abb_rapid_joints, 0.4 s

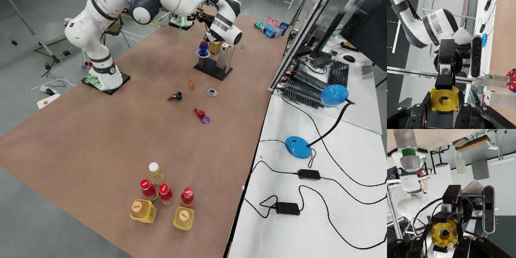R joints 19 51 19 -70 62 72 69, 371 18 336, -87 49 0, -48 -86 17, 40. L joints -99 4 24 -139 114 112 -66, 363 26 335, 97 -26 -5, -9 -15 -98, 40. Camera 834 -1081 767, -20 53 -83, 89 44 6
T_ROB_R: MoveAbsJ [19.1,50.8,18.8,-69.5,62.0,72.0,69.3], vmax, fine, tool0;
T_ROB_R: g_MoveTo 39.9;
T_ROB_L: MoveAbsJ [-98.7,4.0,24.3,-138.8,113.7,111.7,-65.7], vmax, fine, tool0;
T_ROB_L: g_MoveTo 40.1;

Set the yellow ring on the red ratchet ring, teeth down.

T_ROB_R: MoveAbsJ [19.1,51.3,19.2,-69.0,62.1,72.1,70.0], vmax, fine, tool0;
T_ROB_R: g_MoveTo 54.4;
T_ROB_L: MoveAbsJ [-98.6,3.8,24.3,-138.7,113.6,111.7,-65.4], vmax, fine, tool0;
T_ROB_L: g_MoveTo 0.0;
